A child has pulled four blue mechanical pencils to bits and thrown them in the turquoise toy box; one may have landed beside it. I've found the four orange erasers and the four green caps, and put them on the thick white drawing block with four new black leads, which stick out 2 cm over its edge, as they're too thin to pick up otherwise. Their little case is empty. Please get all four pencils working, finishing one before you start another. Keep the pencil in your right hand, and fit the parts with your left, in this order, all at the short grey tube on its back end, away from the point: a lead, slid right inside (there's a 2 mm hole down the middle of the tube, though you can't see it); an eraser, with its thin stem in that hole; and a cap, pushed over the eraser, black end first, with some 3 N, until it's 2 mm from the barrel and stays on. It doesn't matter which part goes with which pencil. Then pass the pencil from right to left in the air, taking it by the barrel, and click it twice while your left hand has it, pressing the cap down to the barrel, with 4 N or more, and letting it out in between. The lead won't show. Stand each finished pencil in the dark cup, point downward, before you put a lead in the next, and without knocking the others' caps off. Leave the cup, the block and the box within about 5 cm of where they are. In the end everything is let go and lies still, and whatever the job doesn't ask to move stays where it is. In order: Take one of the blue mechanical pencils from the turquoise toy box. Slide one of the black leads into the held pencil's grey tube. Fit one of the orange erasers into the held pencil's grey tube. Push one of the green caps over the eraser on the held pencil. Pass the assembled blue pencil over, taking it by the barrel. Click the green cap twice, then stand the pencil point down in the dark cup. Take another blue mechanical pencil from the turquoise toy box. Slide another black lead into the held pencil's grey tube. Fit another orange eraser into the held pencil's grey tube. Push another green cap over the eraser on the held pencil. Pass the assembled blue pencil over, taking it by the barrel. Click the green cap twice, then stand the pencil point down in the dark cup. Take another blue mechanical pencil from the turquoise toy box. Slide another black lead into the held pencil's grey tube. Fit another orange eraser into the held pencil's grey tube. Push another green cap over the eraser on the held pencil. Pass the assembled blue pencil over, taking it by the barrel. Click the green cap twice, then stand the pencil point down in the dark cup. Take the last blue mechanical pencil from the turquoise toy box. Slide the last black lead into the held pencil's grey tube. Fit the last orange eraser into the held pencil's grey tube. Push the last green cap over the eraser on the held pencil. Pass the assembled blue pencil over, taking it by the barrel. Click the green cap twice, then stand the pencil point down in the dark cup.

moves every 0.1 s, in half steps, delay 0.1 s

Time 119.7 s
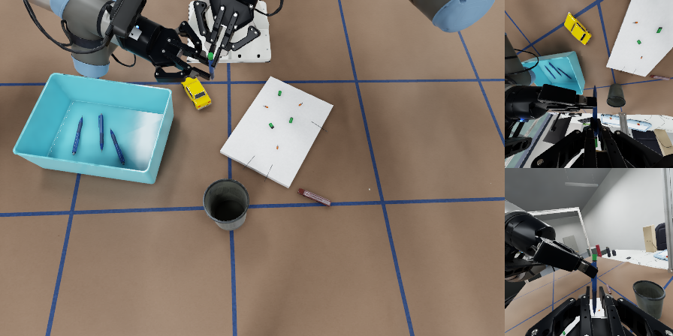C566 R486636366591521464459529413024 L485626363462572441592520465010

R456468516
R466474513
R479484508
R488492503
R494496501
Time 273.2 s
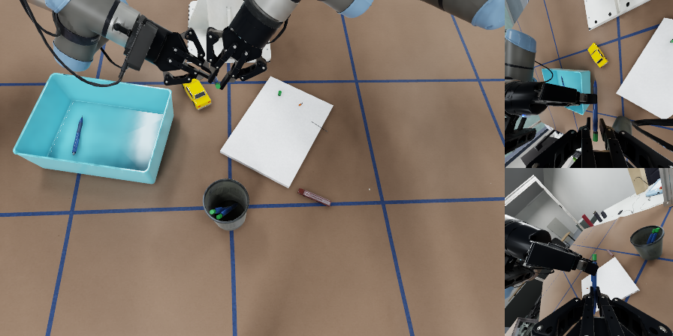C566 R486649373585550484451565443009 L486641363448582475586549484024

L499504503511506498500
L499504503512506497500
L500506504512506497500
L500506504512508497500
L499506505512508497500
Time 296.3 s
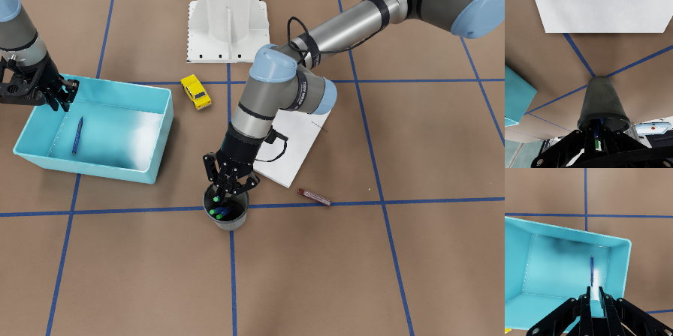C566 R392674366490600500400490498022 L489677310468577444587500450010

L497494499
L497494499
L497494499
L497494499
L499496498
L499496498
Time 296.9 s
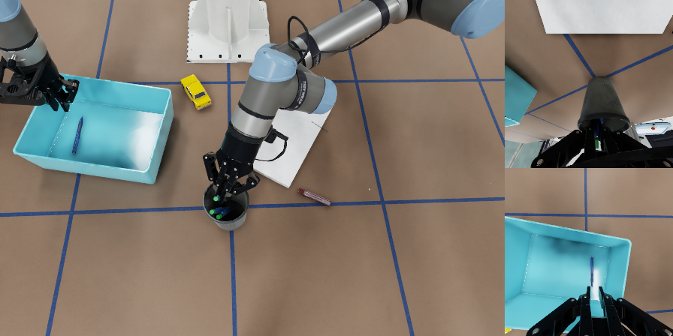C566 R392674366490600500400490498022 L489677310468577444587500450010

hold
hold
hold
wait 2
L500502500500500500514
L500500500500500500510
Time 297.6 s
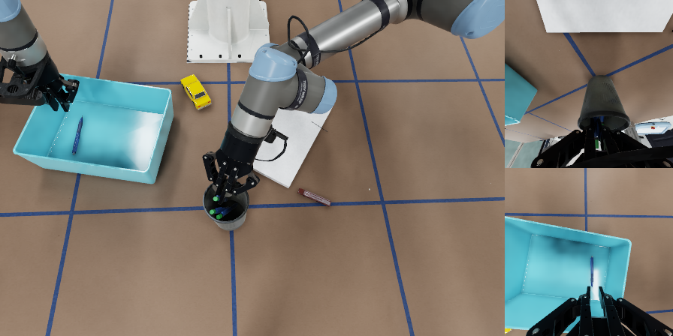C566 R392674366490600500400490498022 L489676310468577444587500450010

L500500500500500500510
L500500500500500500510
hold
hold
L506470510
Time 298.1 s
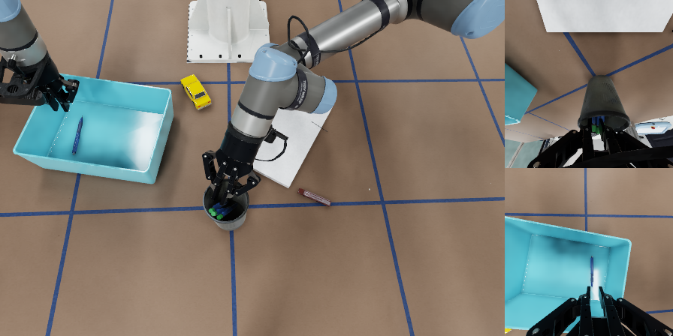C566 R392674366490600500400490498022 L489676310468576444587500450020

L513438522
L521410532
L526392541
L552386558508486502500
L577386573515472503500
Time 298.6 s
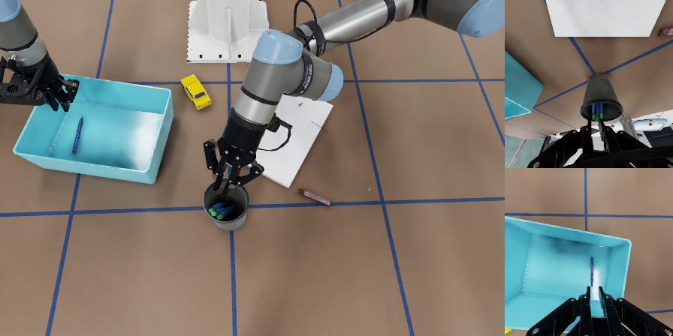C566 R392674366490600500400490498022 L490666313468576444587500450020

L570416561515472503500
L554444545513478502500
L534468527508486502500
L520484514504494500500
L511494507
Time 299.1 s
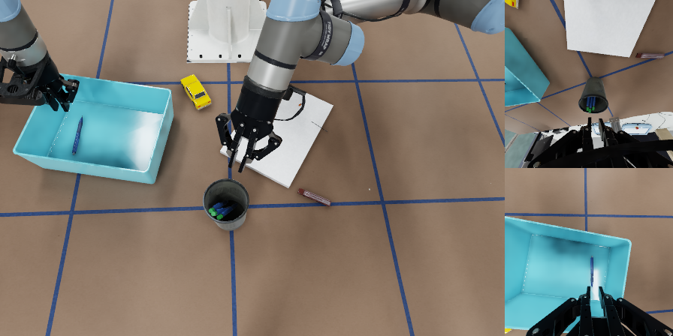C566 R392674366490600500400490498022 L498655321473579446592504460020

L506498503
L504500502
hold
hold
hold
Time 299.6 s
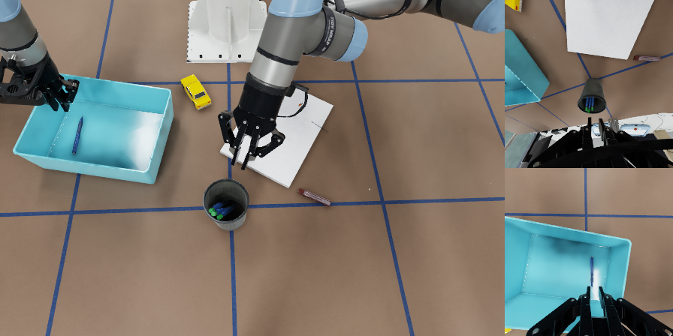C566 R392674366490600500400490498022 L499654322474580446592504461020

hold
L501506502501498502500
L512518509506492503500
L528536521513484506500
L551556535523474508500
L571576554532462511500
L592594571540452514500
L610608586546440515500
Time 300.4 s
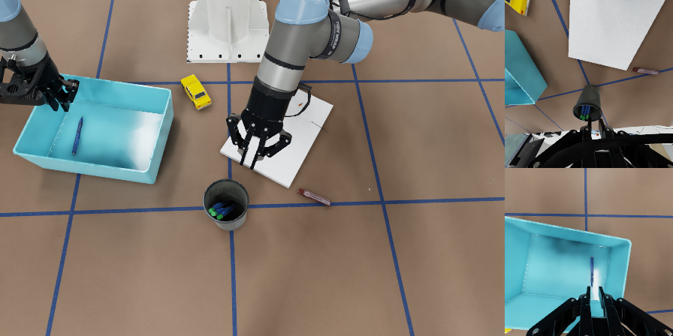C566 R392674366490600500400490498022 L505660325476583450595510471020

L625616601550432515500
L640620613554422513500
L647620623555416512500
L654614630555412507500
L657606635554408506500
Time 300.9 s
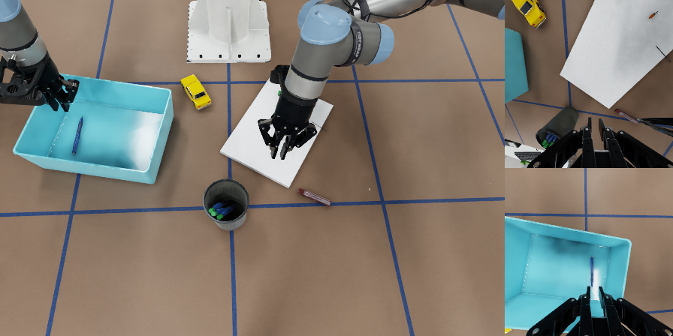C566 R392674366490600500400490498022 L524677340485593467597520510020

L655596636550408503500
L649584633547410498500
L639572628542414496500
L624558618538420494500
L606546603533430493500
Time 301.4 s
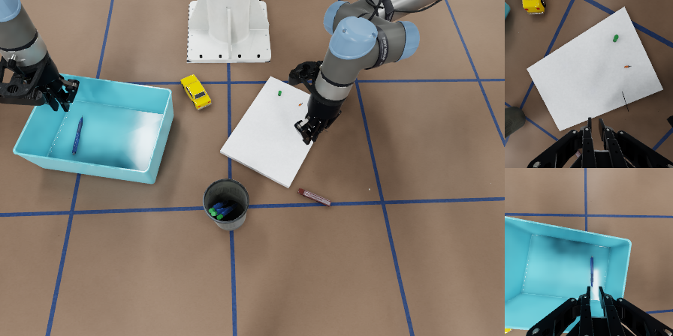C566 R392674366490600500400490498022 L547691359495599487581512558020

L586534584527444494500
L562524563518458494500
L540514541511474496500
L521508525506484499500
L510504513503492498500
